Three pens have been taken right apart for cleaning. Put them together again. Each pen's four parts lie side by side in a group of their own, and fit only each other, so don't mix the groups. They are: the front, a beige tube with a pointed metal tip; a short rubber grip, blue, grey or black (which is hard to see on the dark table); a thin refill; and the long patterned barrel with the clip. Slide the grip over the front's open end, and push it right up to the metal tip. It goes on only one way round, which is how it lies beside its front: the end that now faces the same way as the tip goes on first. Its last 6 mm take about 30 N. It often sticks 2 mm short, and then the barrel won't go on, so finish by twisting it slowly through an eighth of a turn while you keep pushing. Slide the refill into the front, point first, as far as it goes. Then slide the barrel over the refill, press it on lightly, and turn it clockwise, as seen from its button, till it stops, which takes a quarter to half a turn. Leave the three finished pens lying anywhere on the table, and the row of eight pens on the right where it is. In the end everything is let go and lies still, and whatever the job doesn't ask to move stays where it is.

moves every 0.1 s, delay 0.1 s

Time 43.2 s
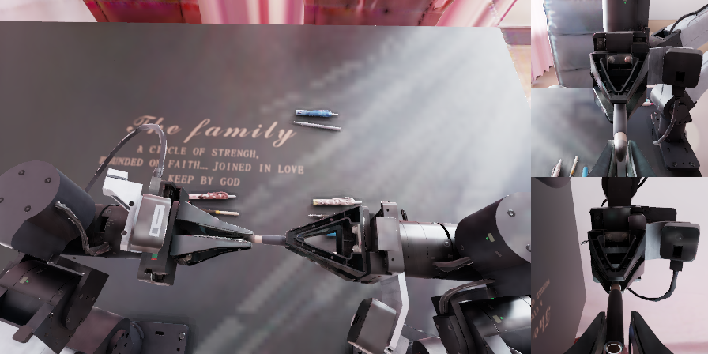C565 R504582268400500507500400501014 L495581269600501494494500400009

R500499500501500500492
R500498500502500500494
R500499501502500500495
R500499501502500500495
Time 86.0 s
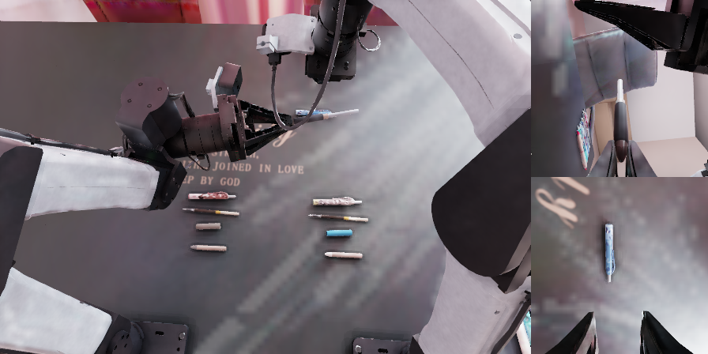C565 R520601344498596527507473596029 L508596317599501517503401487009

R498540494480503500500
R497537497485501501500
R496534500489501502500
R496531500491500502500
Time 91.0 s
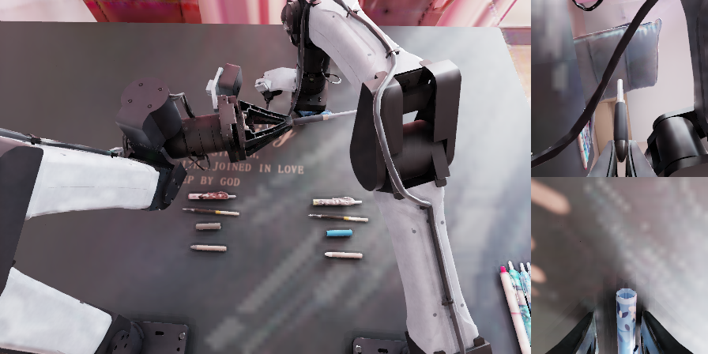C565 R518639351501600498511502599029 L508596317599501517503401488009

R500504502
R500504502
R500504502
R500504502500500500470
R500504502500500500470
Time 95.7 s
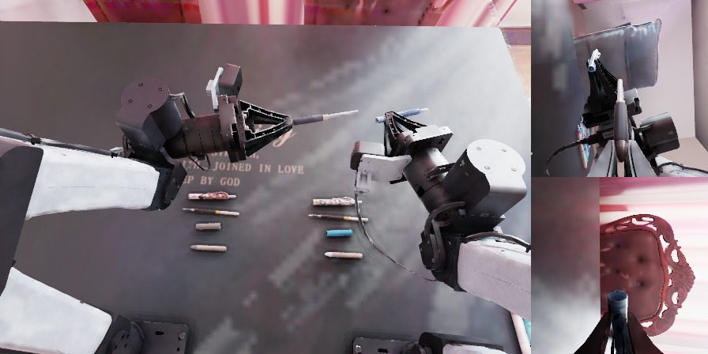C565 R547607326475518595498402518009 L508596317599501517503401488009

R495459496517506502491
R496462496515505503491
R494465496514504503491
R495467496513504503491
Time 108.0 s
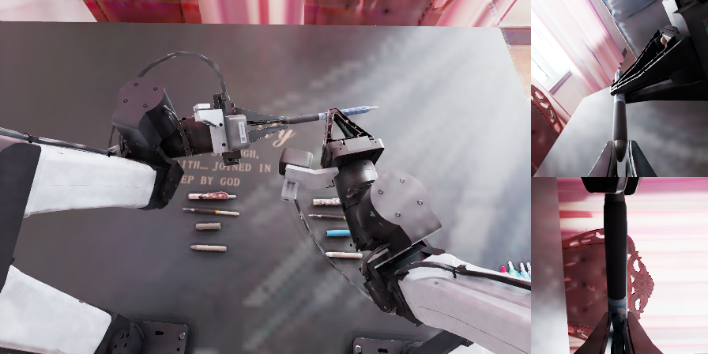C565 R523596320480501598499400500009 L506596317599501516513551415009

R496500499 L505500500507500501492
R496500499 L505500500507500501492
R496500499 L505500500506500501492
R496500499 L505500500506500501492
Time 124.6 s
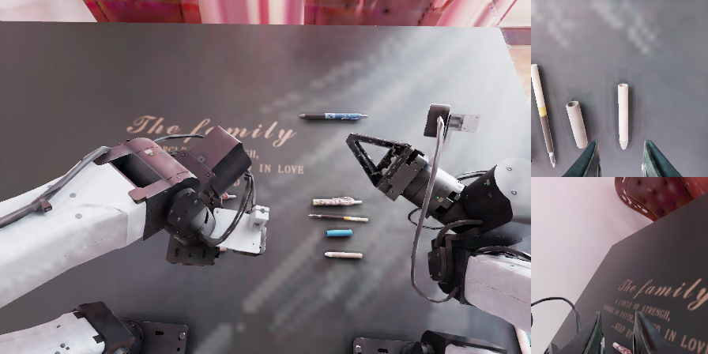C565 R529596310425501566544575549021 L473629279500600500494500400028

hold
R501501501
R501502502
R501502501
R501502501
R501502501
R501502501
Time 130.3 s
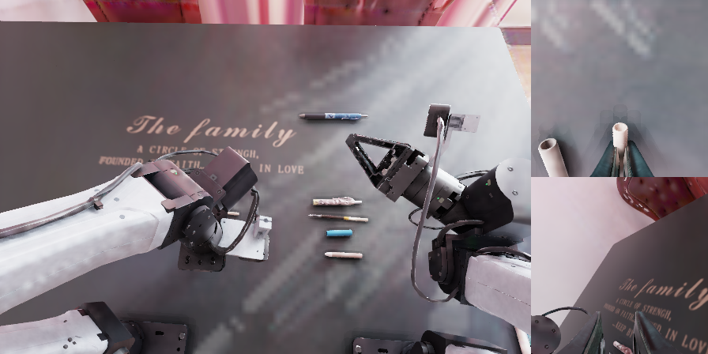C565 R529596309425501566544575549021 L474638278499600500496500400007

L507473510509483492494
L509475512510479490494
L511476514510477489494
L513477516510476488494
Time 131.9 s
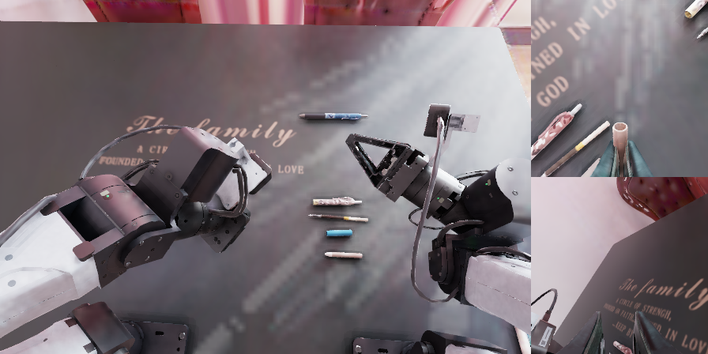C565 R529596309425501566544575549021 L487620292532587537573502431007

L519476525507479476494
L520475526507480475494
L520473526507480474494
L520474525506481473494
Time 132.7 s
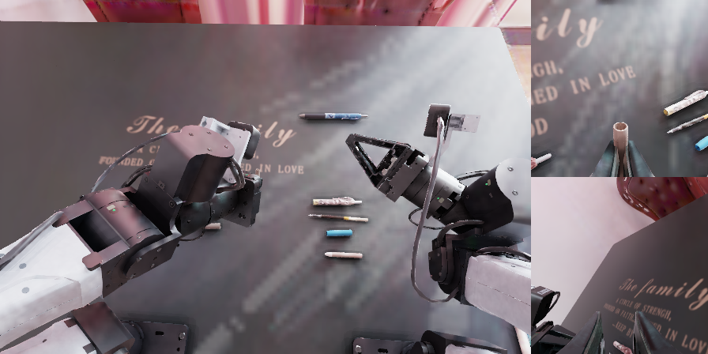C565 R529596309425501566544575549021 L494615301546571553588473460007

L521473524504485471494
L520473523504485470494
L520471523504486470494
L520470522503487469494
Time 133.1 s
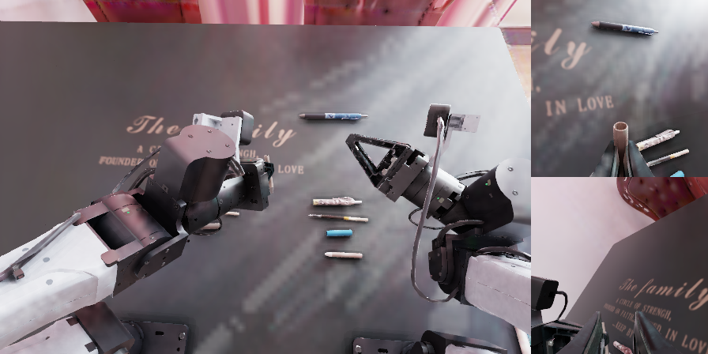C565 R529596309425501566544575549021 L500612306553559561583450476007

L520469523503488468494
L520469522503488468494
L519469521503489468494
L519467519503490467494
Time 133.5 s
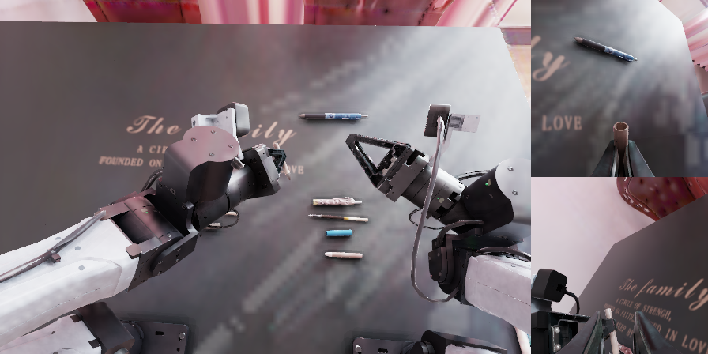C565 R529596309425501566544575549021 L505609311559547566571430487007

L518466519503490467494
L518466518503491466494
L517465518503492466494
L516465517503492466494
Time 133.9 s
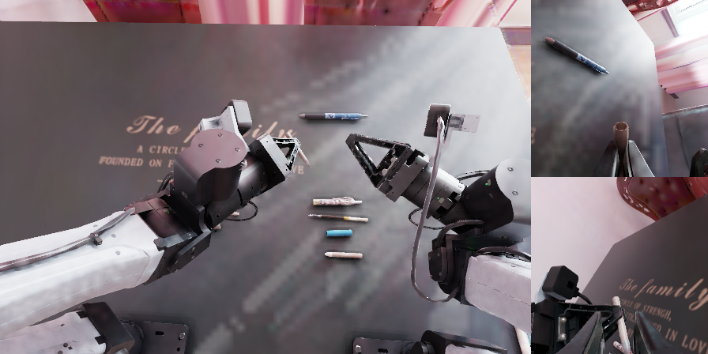C565 R529596309425501566544575549021 L511607315564535569551414496007

L515464516503493466494
L510466512504494473494
L508466511504495475494
L508466509504495476494
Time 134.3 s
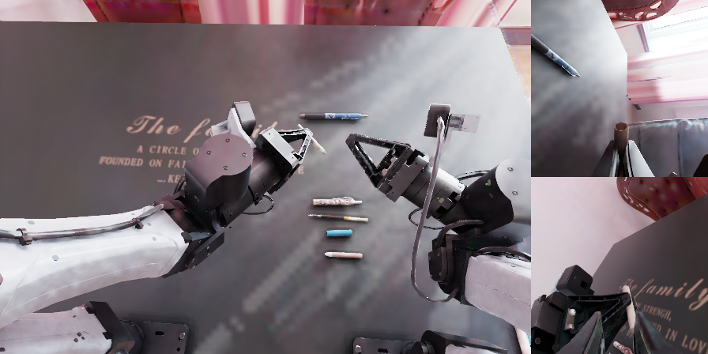C565 R529596309425501566544575549021 L515605318566522571529404502007

L509471509504496477494
L506474508504496482494
L505472507505496484494
L506469505506497486494
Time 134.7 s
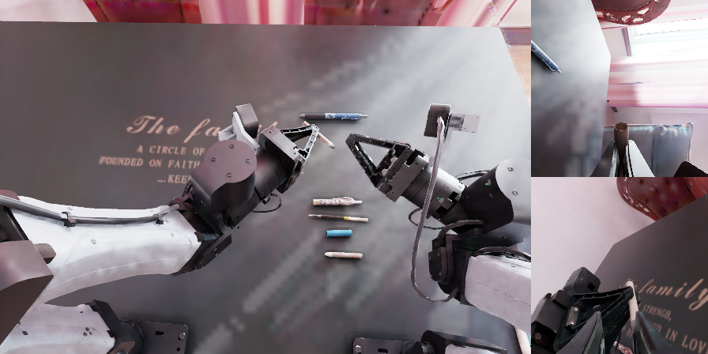C565 R529596309425501566544575549021 L518604319567515573515401506007

L508472504506497487494
L508474505506497488494
L506475506506497490494
L503475507506497491494
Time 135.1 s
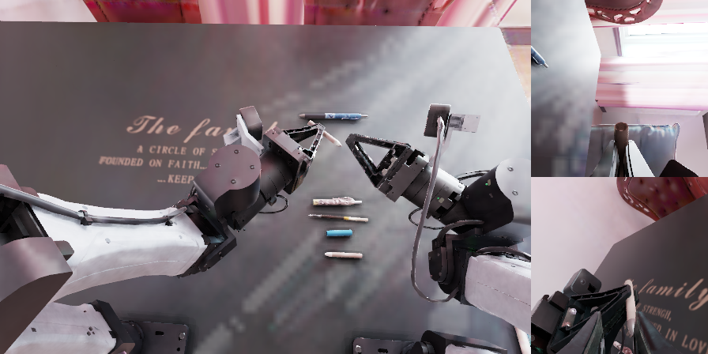C565 R529596309425501566544575549021 L520602318568511573508401507007

L501475507507497493494
L500476507507497493494
L500478506507498494494
L501478506506498494494
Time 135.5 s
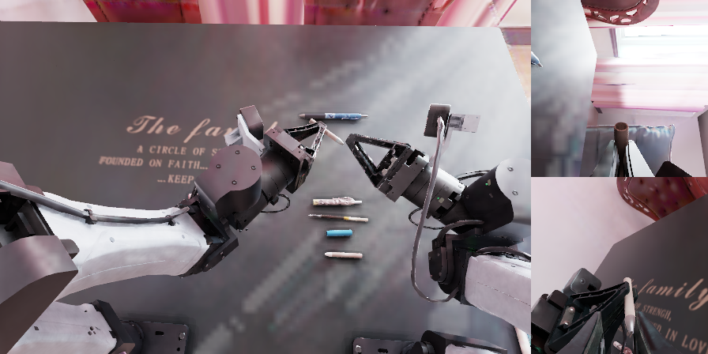C565 R529596309425501566544575549021 L520601318567509573506400506007

L501481505505498495494
L500487504504498497494
L499494502
hold
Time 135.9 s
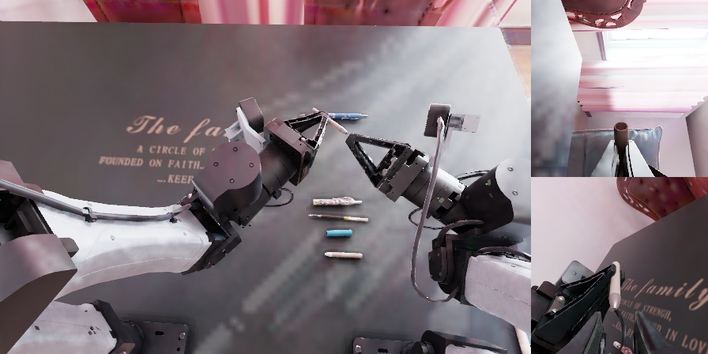C565 R529596309425501566544575549021 L520596320566502575501400502007

hold
hold
L500502500
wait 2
L500502499
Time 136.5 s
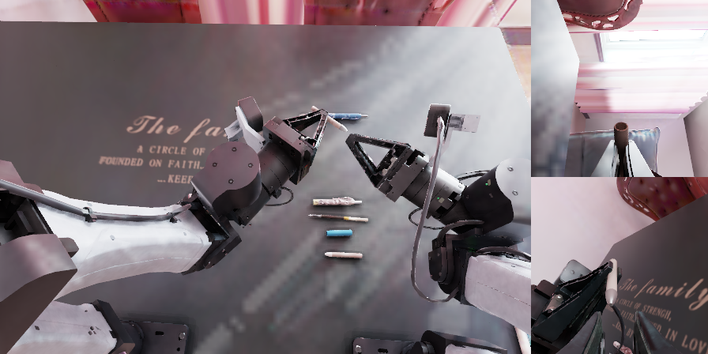C565 R529596309425501566544575549021 L520595320566501575501400501007

L500502499
L500502499
L500502500
L501504498499500499494
L501506497498499498494
L503505495
L504502494
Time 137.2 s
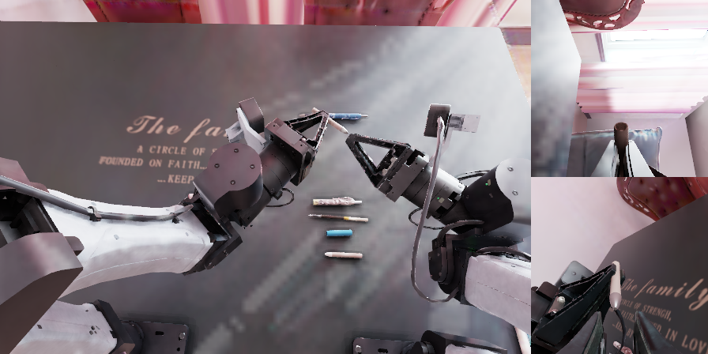C565 R529596309425501566544575549021 L521597319566502575501400501007

L504500494
L504499494
L503499496
L502499497
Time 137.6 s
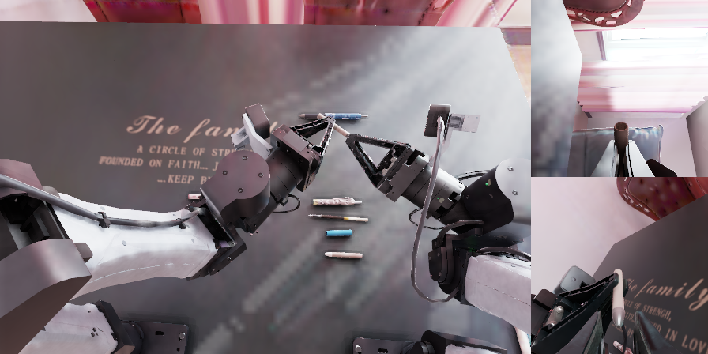C565 R529596309425501566544575549021 L523597317566502575501400501007

hold
hold
L499498500
L499498500
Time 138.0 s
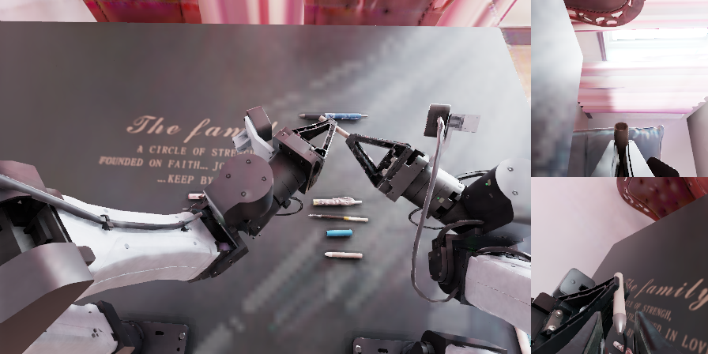C565 R529596309425501566544575549021 L523597317566502575501400502007

hold
hold
hold
hold
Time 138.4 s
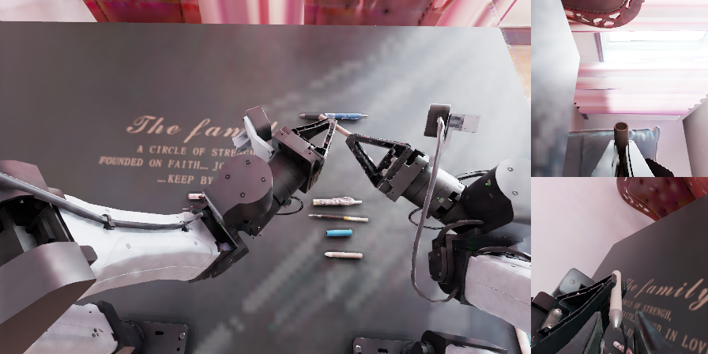C565 R529596309425501566544575549021 L523597317565501576499400502007

hold
hold
hold
L500501499
L500500499499500499494
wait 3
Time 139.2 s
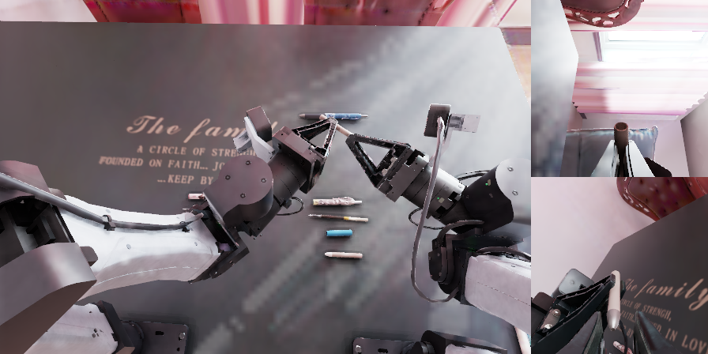C565 R529596309425501566544575549021 L523596317565500576498400502007

hold
L499501500
L499502500501500501494
hold
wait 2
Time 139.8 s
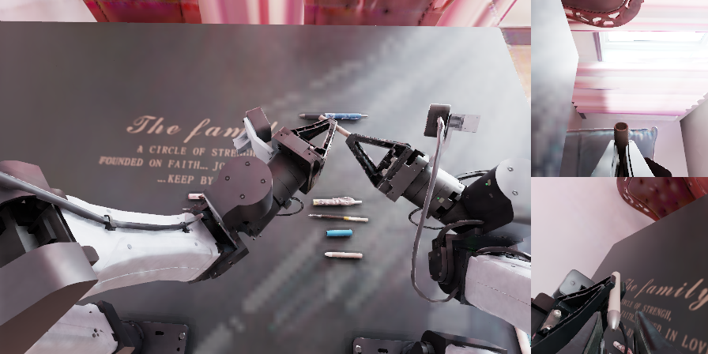C565 R529596309425501566544575549021 L523597317565500576498400503007

hold
hold
hold
hold
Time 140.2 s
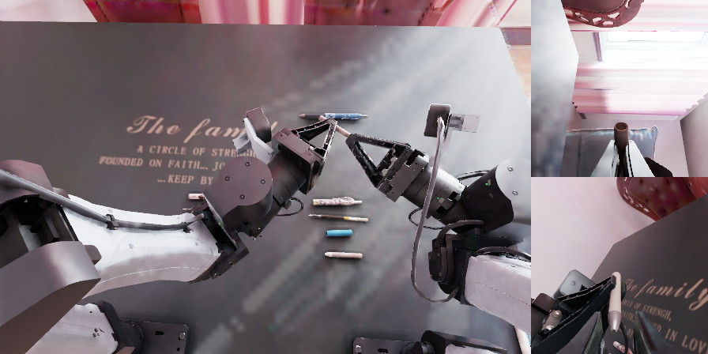C565 R529596309425501566544575549021 L523597317565500576498400502007

hold
hold
hold
R500500500500500500478
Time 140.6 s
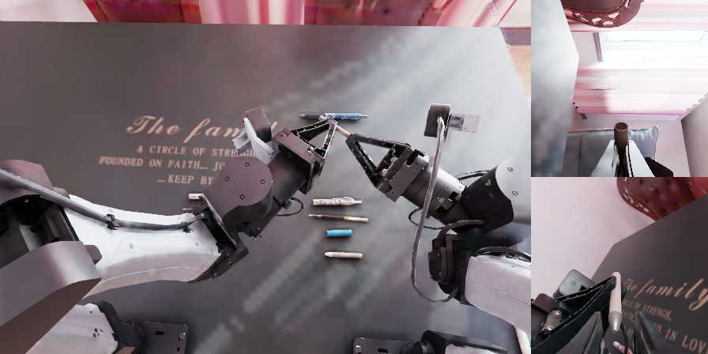C565 R529596309425501566544575549021 L523597317565500576499400502007

R500500500500500500478
R500500500500501500491
R500500500500501500491
R500500500500501500491
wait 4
L500499500500500499516
L500500500500500499516
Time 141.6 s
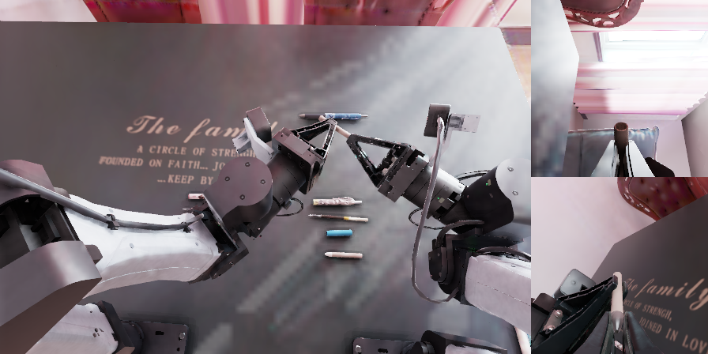C565 R529596309425501566544575549009 L523597317565500576499400501008

L500500500500500499513
R499501499
R498501498
R498501498
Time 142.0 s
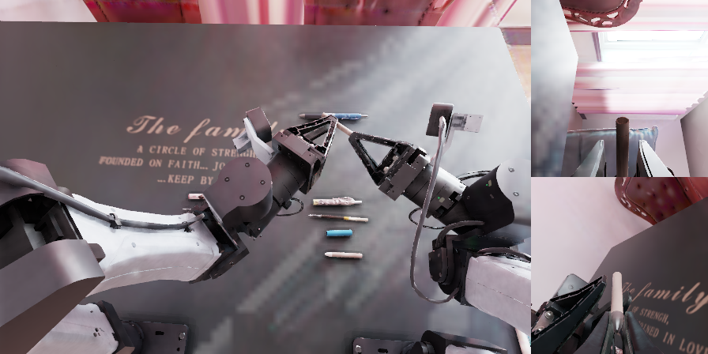C565 R530596310426501568545575549009 L523597317565500576498400501021

R498501498 L494500493
R498501498 L488501487
R498501499 L486500485500500504500
L488491486503500506500
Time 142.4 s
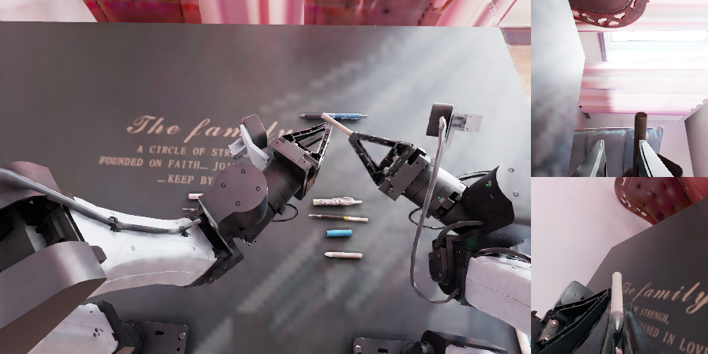C565 R530596310426501568545575549009 L521600315565503576501400504021

L490488489506500512500
L489497490506500520500
L487508490505500527500
L487513490505501531500
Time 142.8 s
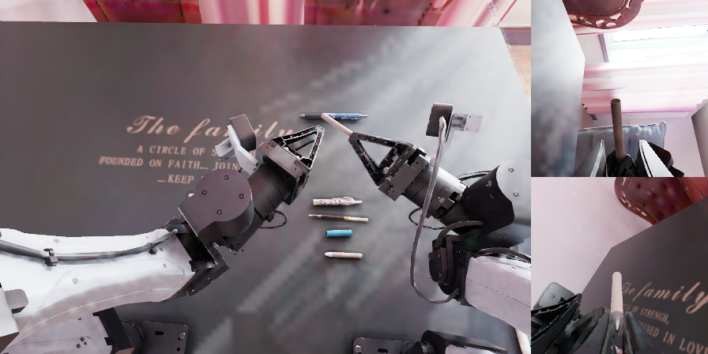C565 R530596310426501568545575548009 L517595311565504576508400498021

L486517490504502533500
L485520490504502535500
L485521490503503535500
L484520491504504535500
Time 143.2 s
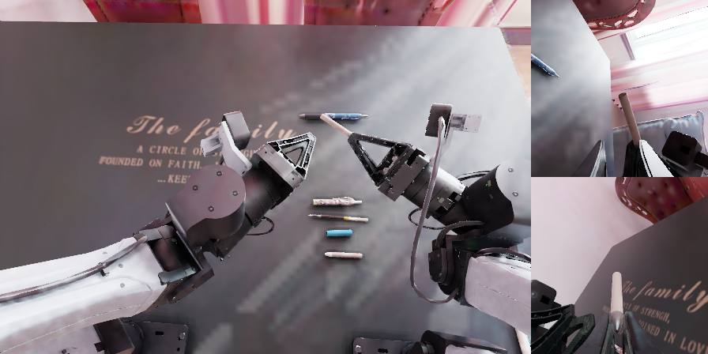C565 R530596310426501567545575549009 L513597309564516576533406493021

L485517491504505534500
L485513493504506533500
L485508493504507532500
L484507493504508531500
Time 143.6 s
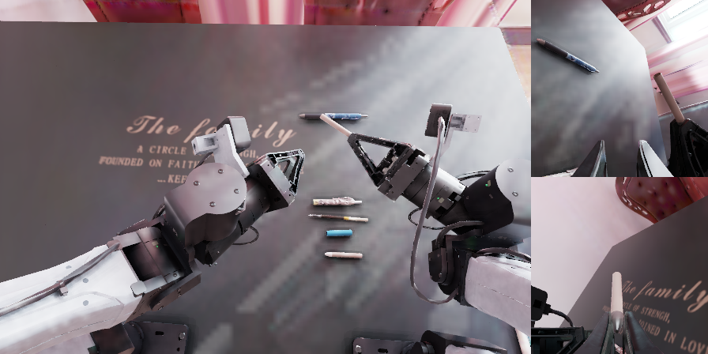C565 R529596310426501567545575549009 L509602305560532573558420487021

L483508493504508531500
L482509493503509531500
L482509492503510531500
L481507492502511530500
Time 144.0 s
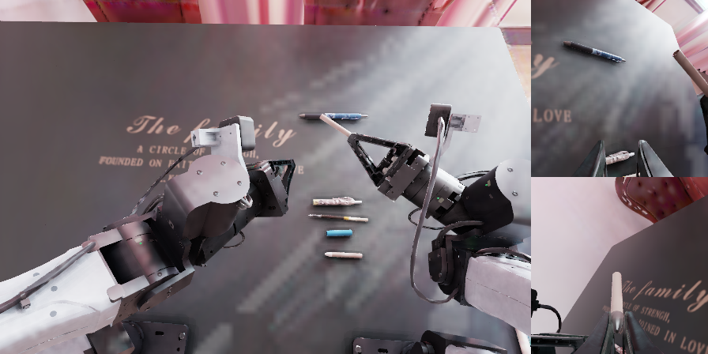C565 R529596310426501567545575549009 L505605303555546570577439480021

L481506491502513529500
L481506491501514529500
L481506491501515528500
L481506490500515528500
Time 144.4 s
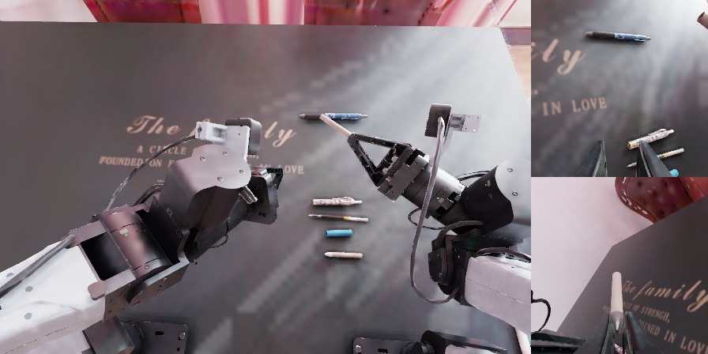C565 R529596310426501567545575549009 L501608302548559565587461470021

L481506489499516527500
L481505489499517527500
L480505489498518526500
L480506489497518526500
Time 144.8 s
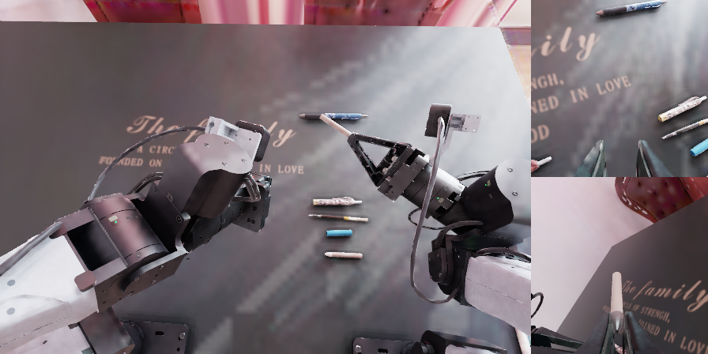C565 R529596310426501567545575549009 L496610300541570559589483458021

L480508489496519525500
L480509488495520525500
L480509488494521524500
L481508487494521523500
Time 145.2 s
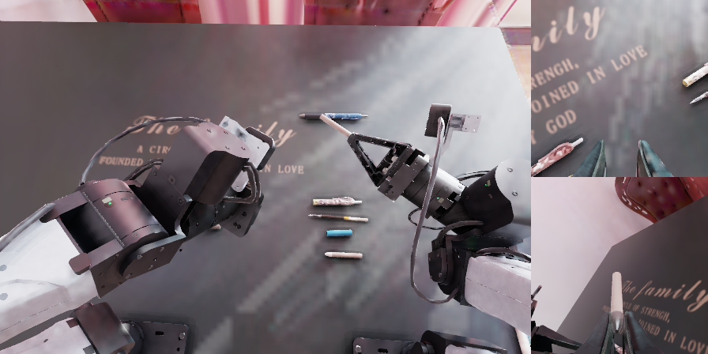C565 R529596310426501567545575549009 L491613298533580550583501444021

L481507487493522522500
L481507486493523522500
L480506487492523521500
L480507487491524520500
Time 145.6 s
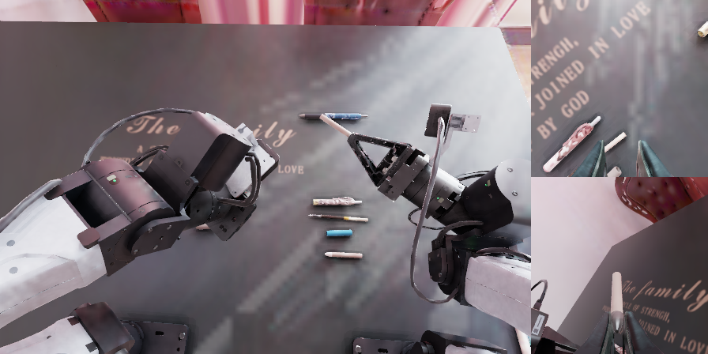C565 R529596310426501567545575549009 L487617296524588540569513429021

L480507487490524518500
L481507486489524518500
L482506485488525516500
L482506485488525515500
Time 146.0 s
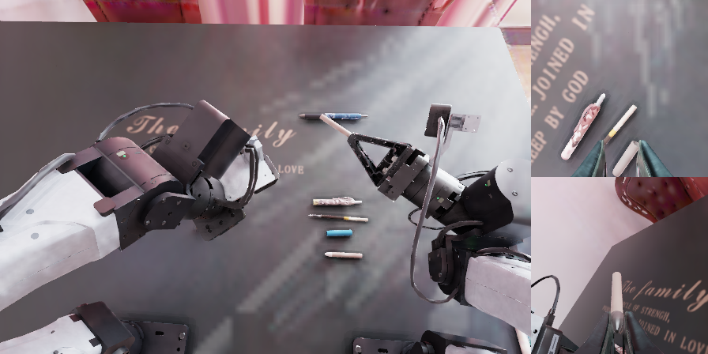C565 R529596310426501567545575549009 L482620294515595529550518415021

L481506485487525514500
L482506484486526514500
L484506485485525512500
L486505486486522510500
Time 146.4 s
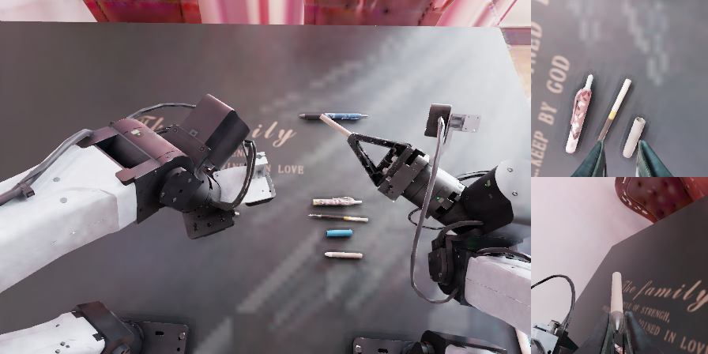C565 R529596310426501567545575549009 L477624292507598516528514405021

L487503486487519508500
L490499487490514505500
L492498489492510503500
L493499489493508502500
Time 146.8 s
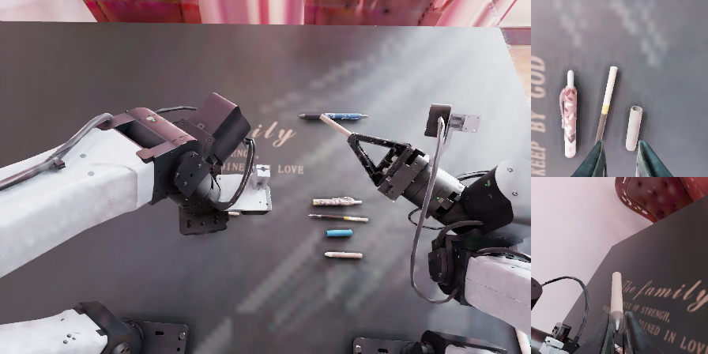C565 R529596310426501567545575549009 L475627291502600508511508401021

L493502490492507503500
L493504489492507503500
L493502489493505503500
L494499490494503501500
